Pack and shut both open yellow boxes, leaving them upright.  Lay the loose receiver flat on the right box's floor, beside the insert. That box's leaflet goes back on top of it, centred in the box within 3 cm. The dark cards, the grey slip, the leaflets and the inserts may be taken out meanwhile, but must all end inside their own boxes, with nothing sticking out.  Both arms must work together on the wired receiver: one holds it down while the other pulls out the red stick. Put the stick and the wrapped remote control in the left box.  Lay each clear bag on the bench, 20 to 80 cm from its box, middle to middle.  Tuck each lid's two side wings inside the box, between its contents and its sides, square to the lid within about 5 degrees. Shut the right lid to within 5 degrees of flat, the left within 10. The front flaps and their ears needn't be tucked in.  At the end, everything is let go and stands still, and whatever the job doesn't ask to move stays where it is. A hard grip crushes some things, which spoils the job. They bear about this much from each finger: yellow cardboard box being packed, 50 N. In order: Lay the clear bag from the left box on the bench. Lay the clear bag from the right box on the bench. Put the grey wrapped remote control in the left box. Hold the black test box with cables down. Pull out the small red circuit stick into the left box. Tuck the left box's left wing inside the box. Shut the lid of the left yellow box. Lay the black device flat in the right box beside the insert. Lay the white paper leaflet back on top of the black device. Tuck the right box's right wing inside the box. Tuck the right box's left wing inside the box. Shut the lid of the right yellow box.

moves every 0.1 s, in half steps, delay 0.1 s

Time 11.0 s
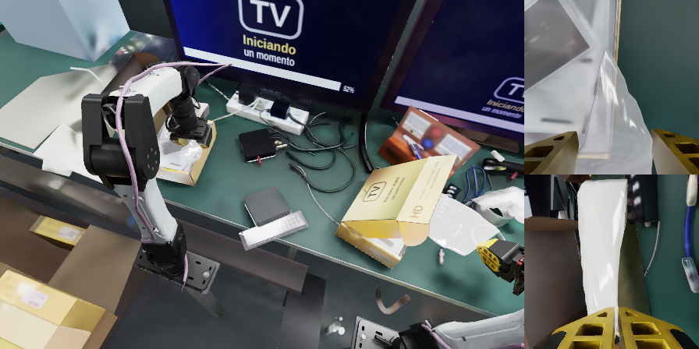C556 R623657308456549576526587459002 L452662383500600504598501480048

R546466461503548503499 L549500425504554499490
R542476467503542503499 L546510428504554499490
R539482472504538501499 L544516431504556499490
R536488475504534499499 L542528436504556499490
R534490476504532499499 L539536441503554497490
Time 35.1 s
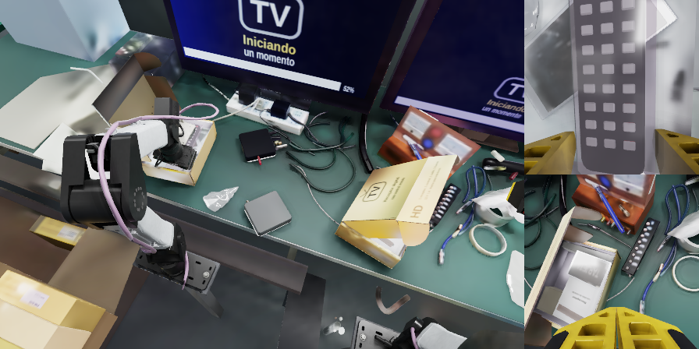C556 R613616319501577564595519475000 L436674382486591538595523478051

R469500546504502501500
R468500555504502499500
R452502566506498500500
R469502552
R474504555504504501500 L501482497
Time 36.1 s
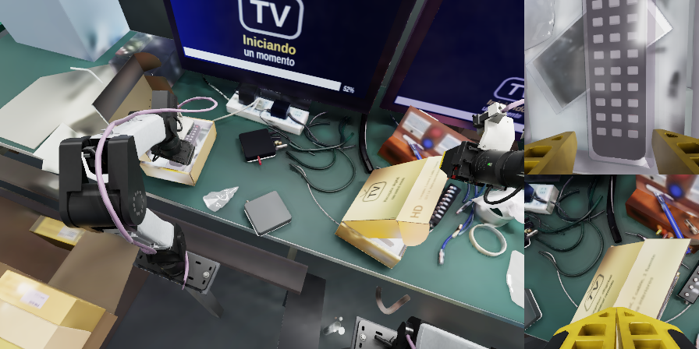C556 R592618338490575565596524486000 L436669383486591538595523478051

R454518576507498502500 L555466494507488496500
R468516563507500502500 L544466500509488495500
R469516565507502502500 L547472503513482496500
R465518566509502501500 L559484501517476494500
R452522577509498501500 L577490502519474494500
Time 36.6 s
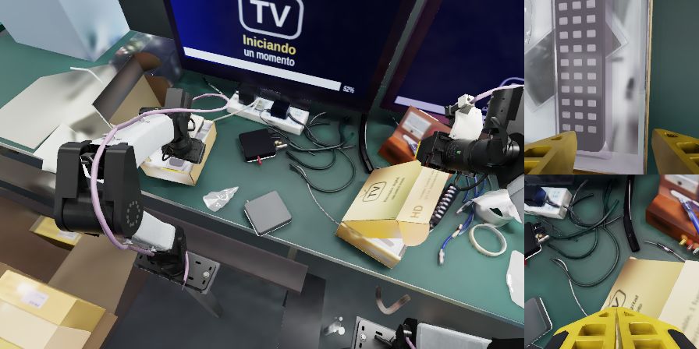C556 R583621348486574566596527490000 L446667381489591540596520481051

R466520564509498501500 L556494503517476494500
R468522563509500501500 L547498503517472494500
R463522567511500501500 L552504506519470494500
R447526576511496503500 L569510505521468493500
R460524564509498501500 L554510505517474494500
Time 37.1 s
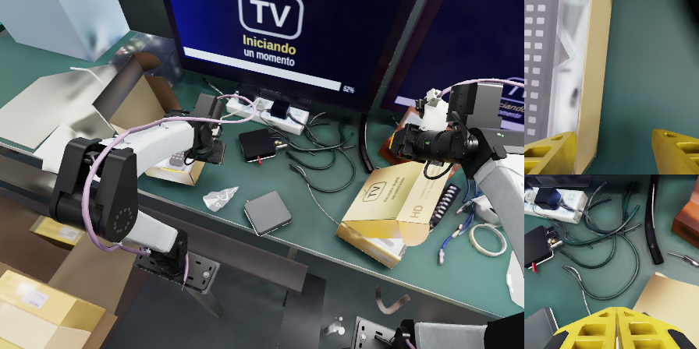C556 R573626358481572567595529496000 L461667381489588546598517490051

R464524563509498501500 L549512507517470494500
R461524566509498503500 L553512508522468495500
R449528574511496503500 L568516507523468494500
R458522564509498503500 L553510508519474494500
R458518564511498503500 L549506513521470493500
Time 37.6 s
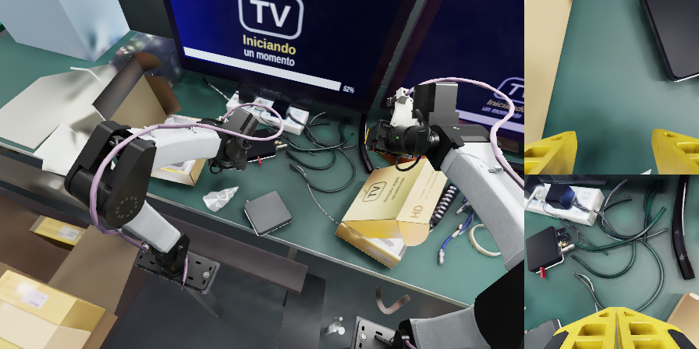C556 R564634367475571565595532500000 L476672379488586550599514500051

R456512569514498504500 L557502519525470492500
R446516579516496503500 L576506519527470491500
R456508569516498503500 L563498517525476492500
R456506569516498503500 L558498517526472489500
R453504575518498504500 L561498518527470491500
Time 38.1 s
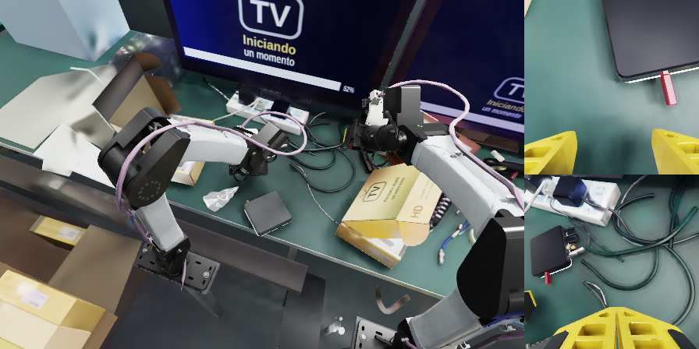C556 R555642376471571564594535504000 L488677379485582555599510512051

R443510582518494504500 L575506517528470491500
R453508568514496504500 L559504512523476492500
R452512564515496506500 L527494510520480496500
R447510568515496506500 L502484512516484499500
R435514576517494507500 L496482514513488502500
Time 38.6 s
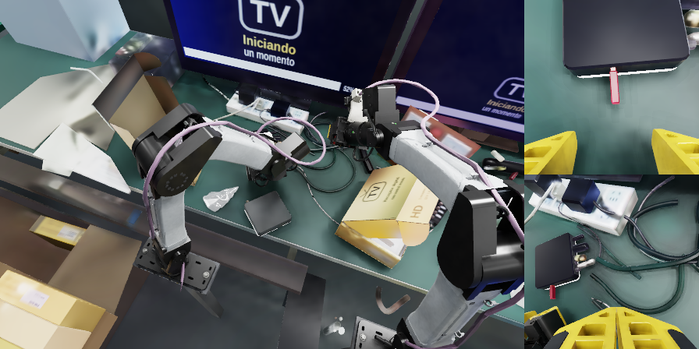C556 R546647385467568565593537509000 L500680379483578560597503523051

R446512564515494506500 L497486511511492503500
R446516560515494506500 L499486511509494503500
R445516563515494508500 L499488509508496504500
R432518573516492510500 L498490507506496504500
R441516557513492508500 L495496504
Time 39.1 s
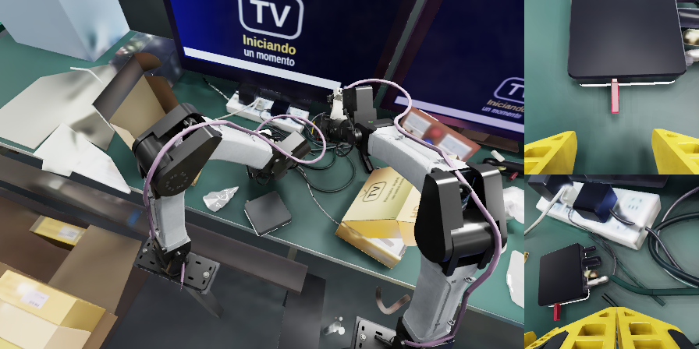C556 R537654394462565566591539514000 L500679381482576562596501527051

R439520552513492508500 L494502500
R435522553513492508500 L495502497
R426526562516490510500
R437522550513492508500
R458512531510496505500
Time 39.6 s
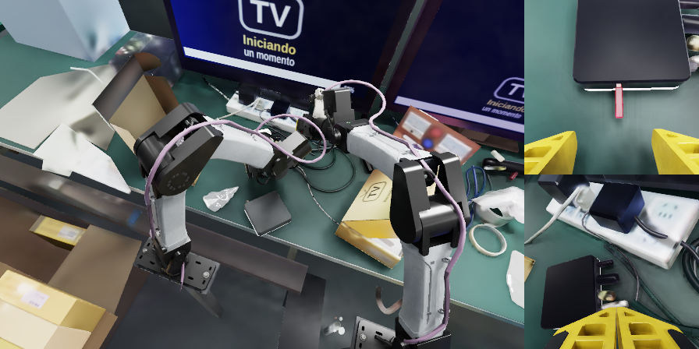C556 R526661403457561566589541520000 L499678381479575563596503528051

R480494521510498505500
R487482523512500504500
R488482521512500504500
R490486520509500503500
R489486518509500503500
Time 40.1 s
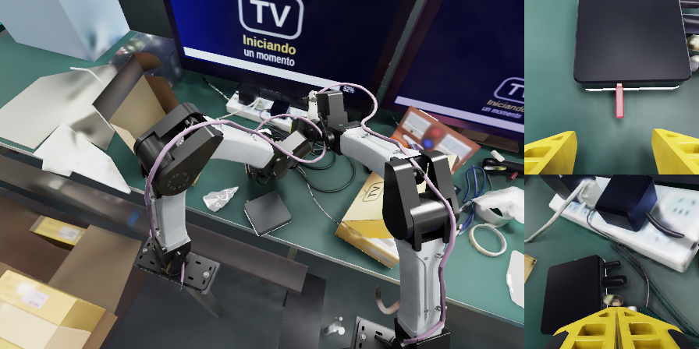C556 R524663404455560566588542522000 L499678381479575563596503528051

R490490516507500502500
R492500509
R495510504
R497510499
R497506499
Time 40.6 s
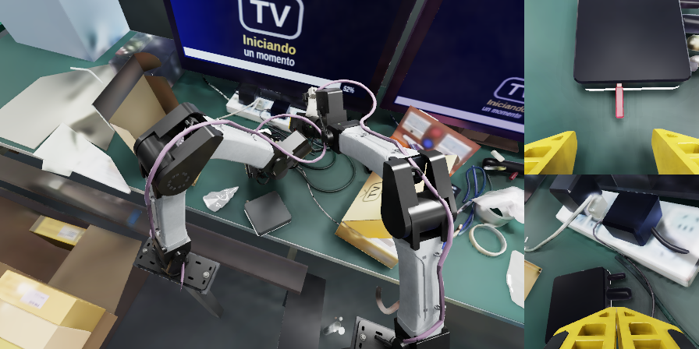C556 R522661406454557568588542523000 L499678381479575563596503528051

hold
hold
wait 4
R496506499506488494500 L501504502506502500479
R488512502511476488500 L499510504511502501479
R480520502513464483500 L498514507513502502490
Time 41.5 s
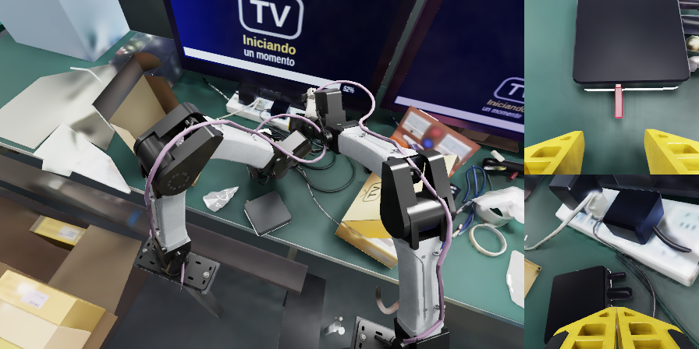C556 R522661406454557568588541525000 L499678382480575563596502528035

R475524502516456480500 L494518506516502505500
R477528499516452478500 L492518509519502506500
R477528495516452478500 L492518509519502506500
R479528494514450479500 L491516511519502506500
R480530492513450477500 L492514513519502506500
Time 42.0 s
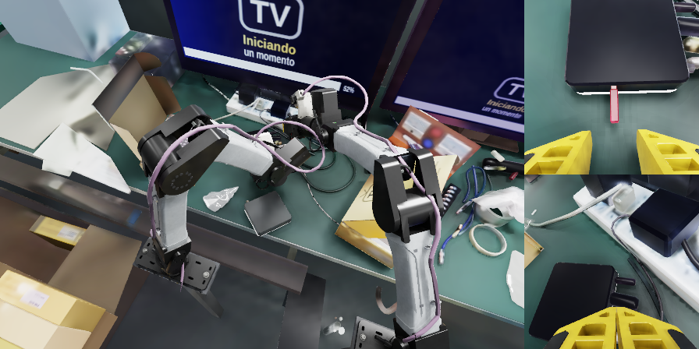C556 R517664408445556562583528549000 L499681383481570569596500527030

R482534489513450477500 L492514515516502505500
R483536487513450477500 L492514513515500506500
R483542487511450477500 L492512513510500505500
R481542487511450477500 L488512515508500506500
R475554489508456480500 L485512513506500504500
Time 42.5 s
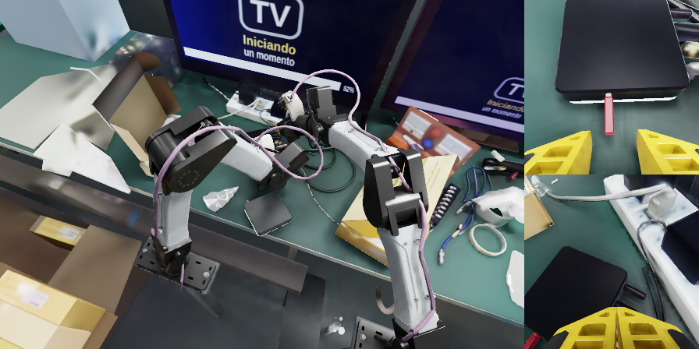C556 R512667410437557552568510572000 L500683385482565574597499525030

R473560488504462482500 L487514511504500505500
R479556486500472487500 L484512508504498505500
R477554482495480491500 L482512508502498506500
R477546482492486496500 L482512508502498506500
R479538488496490499500 L482514508502496506500
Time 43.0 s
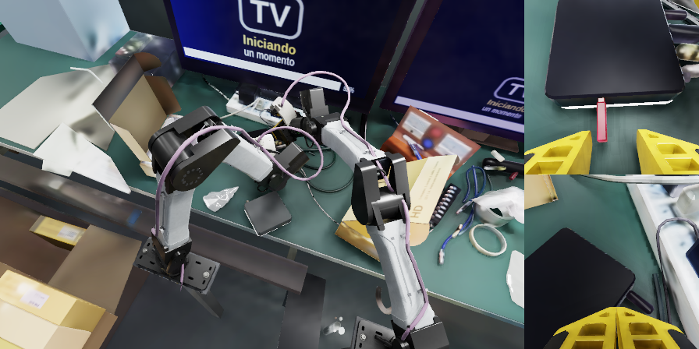C556 R508675411434561545557500582000 L500684386483564575597498524030

R484534489494492500500 L483514506502498506500
R488532489494494500500 L485512505
R491528492496494501500 L484508508
R494530489496494499500 L482510508
R496532489496494501500 L482512508
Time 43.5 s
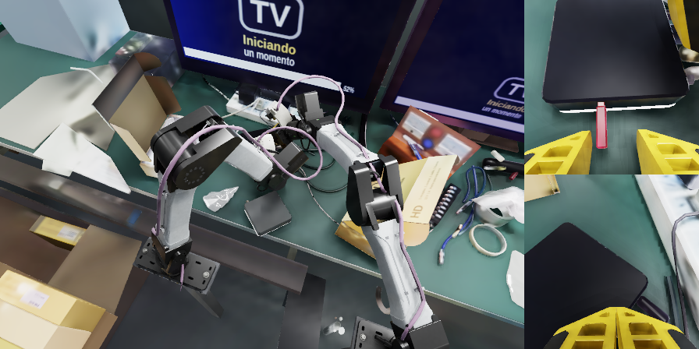C556 R506679411434561543555500583000 L500685387482563575597499524030

R497530491496494501500 L483514506
R496526489496494501500 L484512503
R496526489496494501500 L484510501
R496524489496494501500 L484510501
R496524489496494501500 L484510501
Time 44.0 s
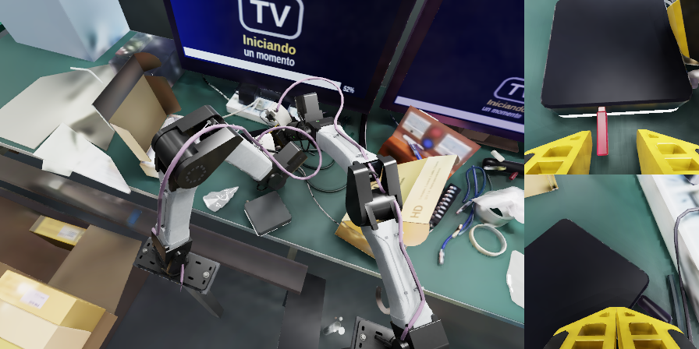C556 R506680412434561543555500583000 L500685388482563576597499524030

R497524486496494499500 L485508501
R497524486496494499500 L492506501
R497522486496496499500 L496500499
R498520488496496499500
R499516492
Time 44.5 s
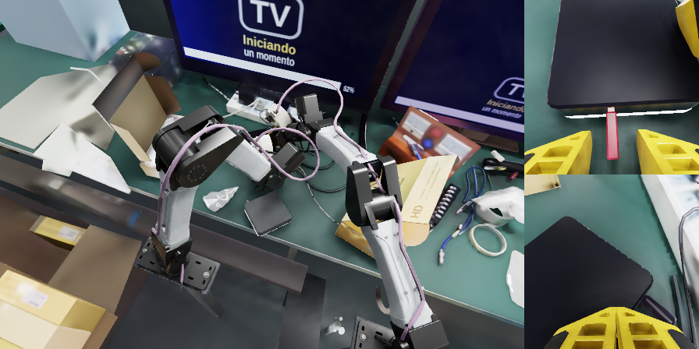C556 R505681411433561543554500584000 L498687388481563575597500524030

R501516491493500498500
R501516491493500498500
R501516491493500498500
R501516491494500500500
R501514491494500500500
R502514493493500498500
R502514493493500498500
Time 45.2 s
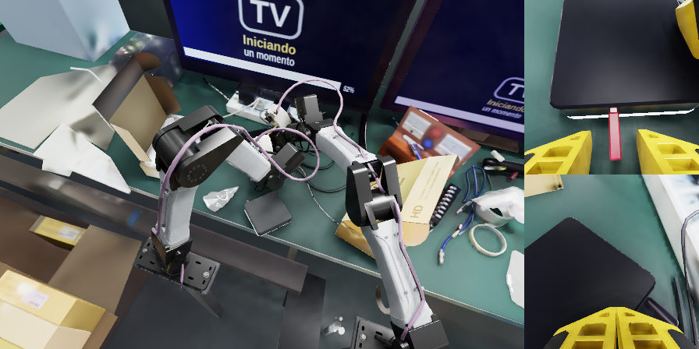C556 R505681411432560542553500585000 L498687388480562576597501525030

R502514493
R503512495
R503512495
R503512495
R503512495
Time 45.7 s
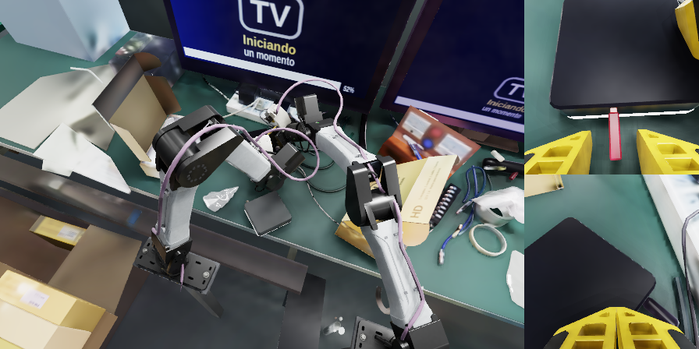C556 R505681411432560542553500585000 L498687388480562576597501525030

R503512495
R503512495
R503512495
R503512495
R503512495
R503512495
R503512495 L500500500500500500470
R503510495 L500500500500500500470
R503510495 L500500500500500500489
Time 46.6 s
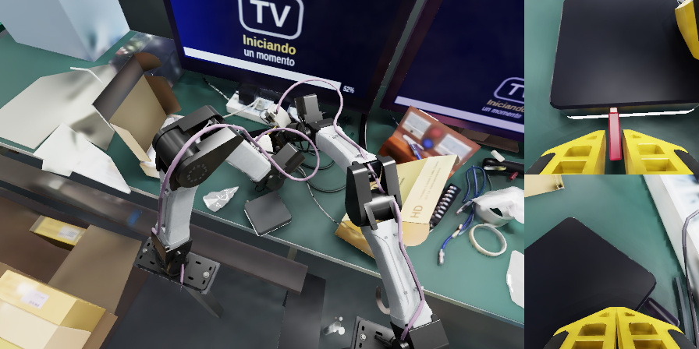C556 R505681411432560542553500585000 L498687388480562576597501525008

R503510497 L500500500500500500495
R503510497 L500500500500500500495
R503510497 L500500500500500500495
R503510497
R503510497
R503510497
R503510497
R503510497
R503510497
R503510497
R503510497
R503510497
R503510497
R503510497
R503510497
R503510497
R503510497 L503500491
R503510497 L506500479
R503510497 L508500468
R503510497 L507498458
R503510497 L510472454
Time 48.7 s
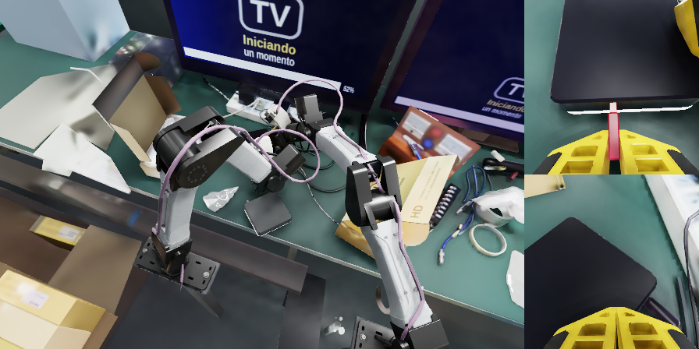C556 R505681411432560541552501585000 L498687387480562576597501525005

R503510497 L509446457
R503510497 L483422480501488496495
R503510497 L461416498501478496495
R503510497 L460434505499478496495
R503510497 L439456512497472499495
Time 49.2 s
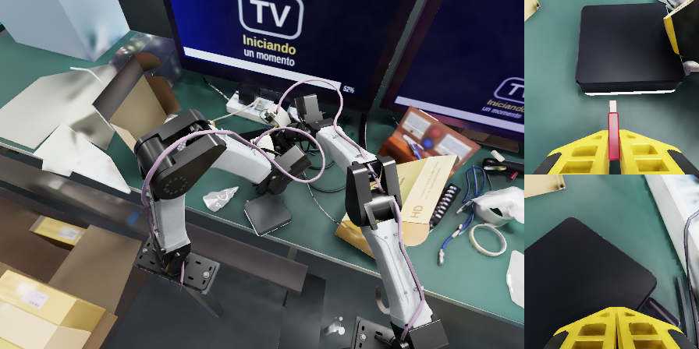C556 R505681411432560541552501585000 L498677381479563575596500528006

R503510497 L423470515496468499495
R503510497 L423474517495466497495
R503486497 L425470521496466495495
R505462496 L427466522497466492495
R505448496 L433470520497468492495
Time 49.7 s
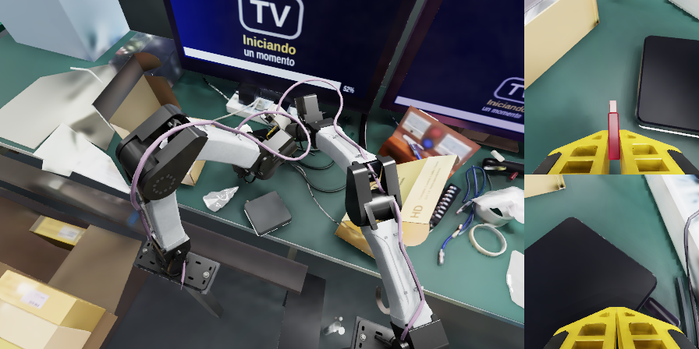C556 R505681411432561541552501585000 L483673384463565567588502547006

R526432489499508503500 L435472519497468492495
R544412487503512508500 L439474518497470492495
R562394484504516511500 L434476518497470491495
R569378492509518514500 L434476518497470491495
R575362505518520517500 L437478519496470489495
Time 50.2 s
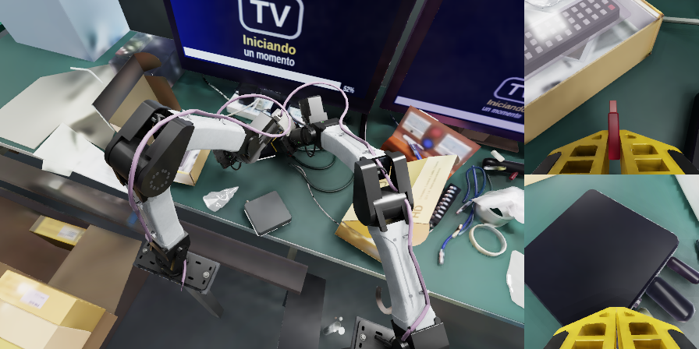C556 R510682401434567534555512583000 L467669388450566556576501565006

R549354526528514516500 L464482512497480491495
R516324556546508518500 L487488506497490491495
R502328569551506515500 L506494500497498492495
R495332567551504515500 L508494499497500492495
R494328570553504514500 L511494501499500492495
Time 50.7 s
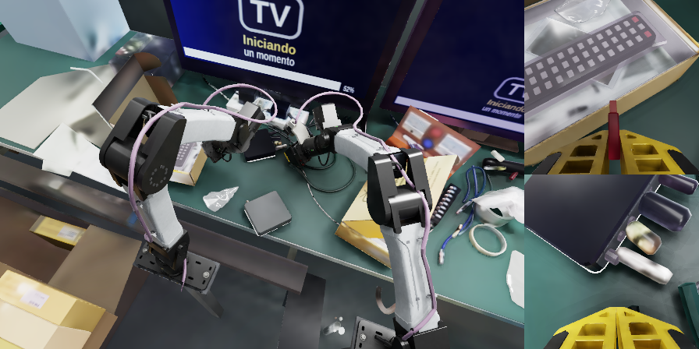C556 R519685394436571529560523576000 L459667390445567550568501573006

R494328570553502514500 L511494503499500492495
R493334568553502514500 L511494503500500494495
R494348563551502513500 L507494502
R515358546542506513500 L479494507499490496495
R519390532532506513500 L473494507499488498495
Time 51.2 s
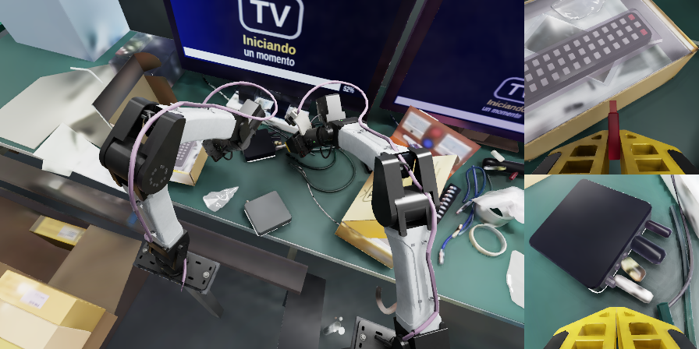C556 R519673398435566537561517578000 L460667391447569549568500574006

R538416506519508513500 L454492513499482498495
R551446487508510512500 L442494515497476499495
R558462472500512513500 L432494516495472497495
R541468482501508510500 L447498511496478499495
R539454485504508513500 L448508509492480501495
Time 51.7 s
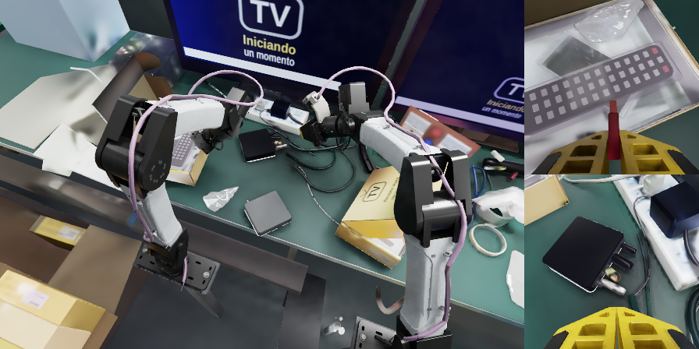C556 R529658397435560547567516573000 L451663394443570542556496583006

R542448482506508513500 L444516508489478499495
R551448470503510514500 L430516513487472500495
R538454481504506511500 L446516509490478501495
R543452484504508511500 L450516508490478501495
R545460477502508512500 L446518507489478499495
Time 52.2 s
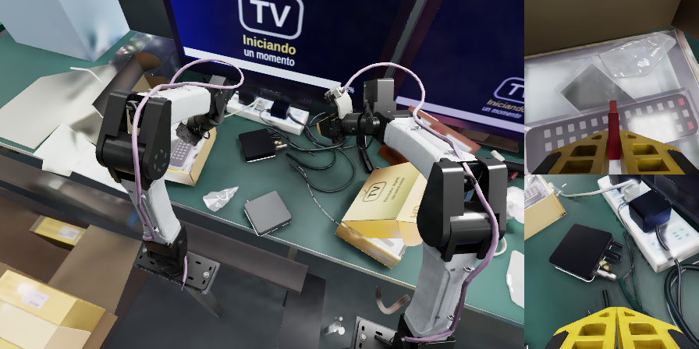C556 R540649394436556552571520567000 L440662397438572531542497591006

R554462465498510513500 L432516512489472497495
R542470474497506511500 L443516506489478499495
R544464475500506513500 L459530503489482499495
R543466471498506513500 L468542500487486500495
R553464463496508514500 L465552503489486499495
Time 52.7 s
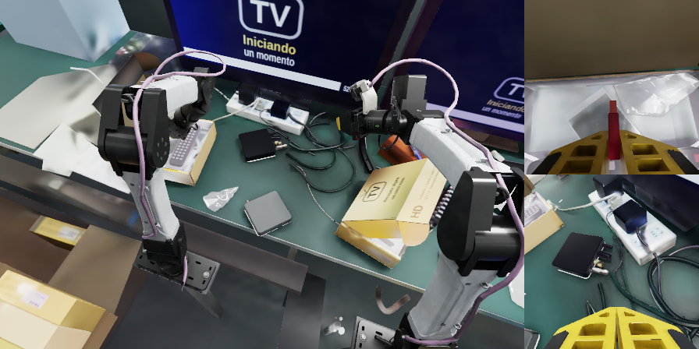C556 R551641389437553557575525561000 L430662400436574520528498596006

R539470472497506511500 L469544502492488501495
R541468472497508511500 L479546501494492500495
R544472468496508512500 L492552503
R553470462494510515500 L497564503
R539476470496506512500 L496560499
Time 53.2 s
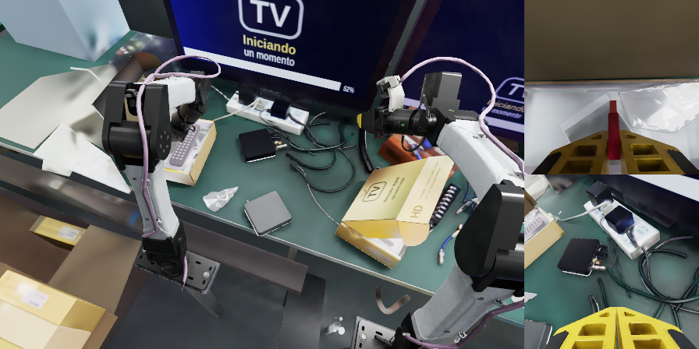C556 R562633384438550561578531554000 L426667401435575515523500597006

R543474471496508512500 L496550495494500502495
R544476468496506514500 L494534496
R554470465494508515500 L494528494
R539474472497506511500 L494526494494498502495
R543470471498508513500 L495526491492498503495
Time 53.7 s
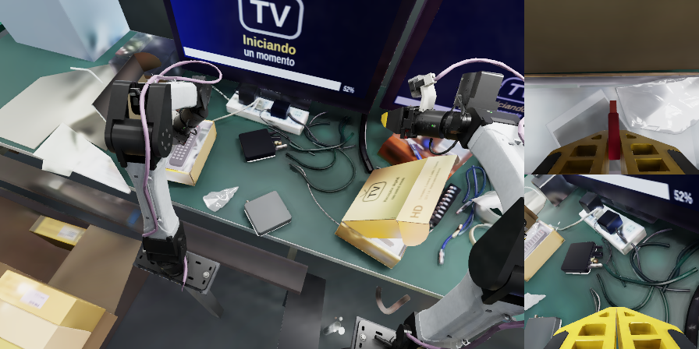C556 R575626377441549564580539545000 L426671401436575516523499597006

R545466470500508513500 L495524491492500503495
R554458467501510515500 L495518491494500502495
R542464475502508512500 L494506496
R546464474502508512500
R547466470501508515500
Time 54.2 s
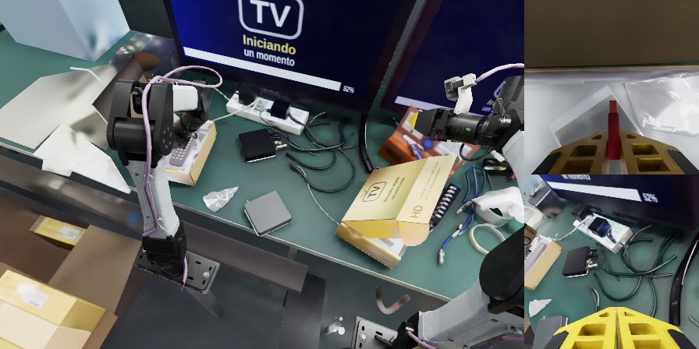C556 R587621371444547569582546535000 L426674400435575513523502597006

R556462465501510516500
R544468473502508512500
R543470471502508512500
R546474466501510515500
R556474460500512519500
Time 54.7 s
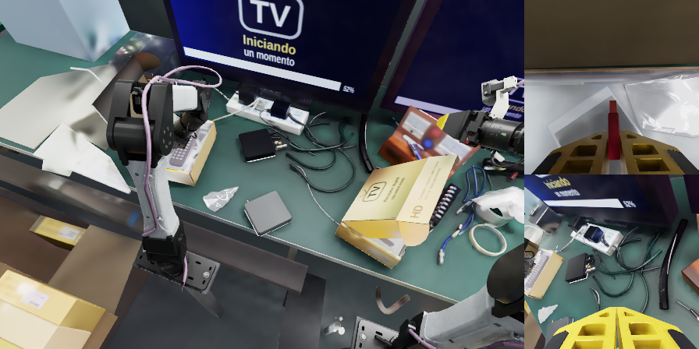C556 R598617365448544573580554525000 L426674400435575513522502597006

R546476468503510514500
R544482467503512516500
R544490460502514518500
R539494460502512518500
R542514455499516522500
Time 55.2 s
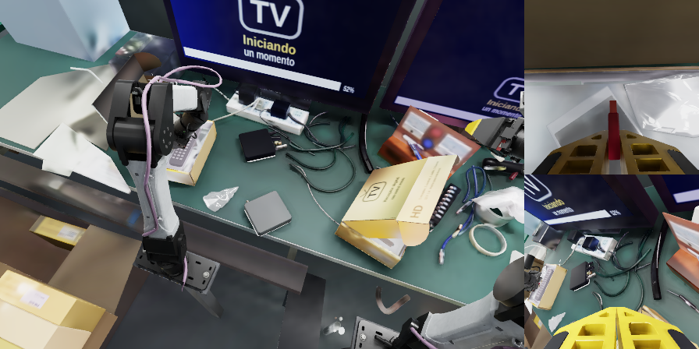C556 R610613356453541579577562514000 L426674400435575513523502597006

R537530454497518524500
R526552451496520527500
R521560455500522525500
R512546473503516516500
R503548484506514513500
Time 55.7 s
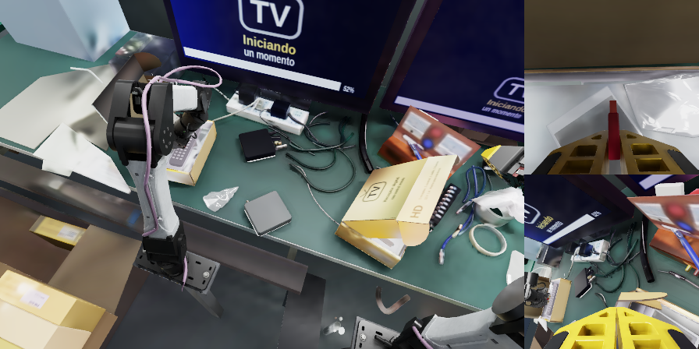C556 R617622345460539583567575497000 L426674400435575513523502597006

R497548492507512508500
R493556492505512509500
R499540498506510506500
R503532503507510502500
R504528505508508497500
